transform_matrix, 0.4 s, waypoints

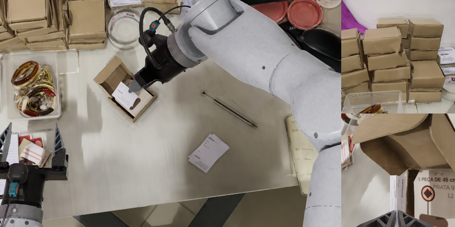R 438 15 89, -23 68 -70, 49 -54 -69, 1. L 359 200 194, 95 -14 -27, -15 -99 0, 83. Camera 150 -25 1202, 20 -3 -98, -13 -99 0
right matrix: 0.842 0.487 -0.231 0.438 0.499 -0.541 0.678 0.015 0.205 -0.686 -0.698 0.089; gripper: 0.001
left matrix: 0.265 -0.145 0.953 0.359 -0.044 -0.989 -0.139 0.200 0.963 -0.005 -0.268 0.194; gripper: 0.083

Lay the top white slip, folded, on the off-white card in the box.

right matrix: 0.850 0.468 -0.243 0.443 0.492 -0.537 0.685 0.010 0.190 -0.702 -0.687 0.054; gripper: 0.000
